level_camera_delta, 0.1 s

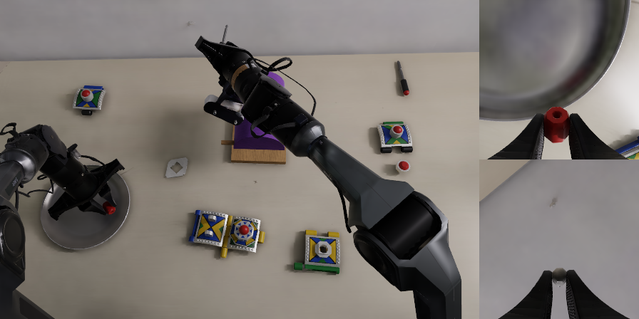R -46 605 514, -33 44 83, -73 -67 7, 11. L -307 806 277, 26 95 -17, 77 -10 63, 19. Camera 872, -2 90 43, 100 3 0

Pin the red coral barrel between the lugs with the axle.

R477521480492498502489 L500500500500500500481
